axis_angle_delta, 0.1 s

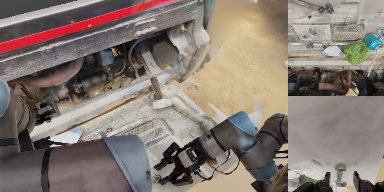R 227 95 154, 16 79 -60, -95 29 13, 46. L 374 375 442, 52 1 -85, -2 100 0, 88. Camera -5 284 880, 57 -32 -76, -48 -88 0

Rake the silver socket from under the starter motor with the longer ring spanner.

right position: 0.0 0.2 -0.5; rotation: -0.65 -0.25 -0.72 0.1; gripper: 4.6
